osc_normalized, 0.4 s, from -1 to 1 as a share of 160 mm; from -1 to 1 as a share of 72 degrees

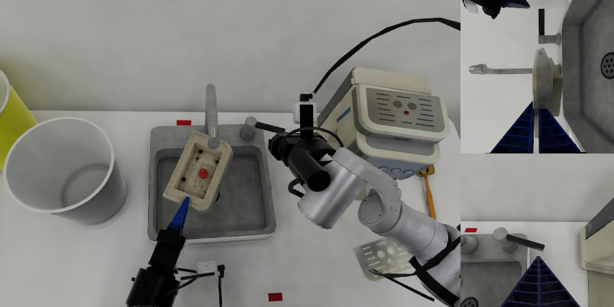R 504 -18 178, 76 3 -65, 4 -100 -1, 0. L 347 221 150, 93 -38 0, 0 0 -100, 8. Camera 158 192 827, 41 -10 -91, -4 -100 9

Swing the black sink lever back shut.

[0.327, 0.082, -0.220, 0.001, 0.027, 0.032, 1.00, 0.000, 0.000, 0.000, 0.000, 0.000, 0.000, 1.00]
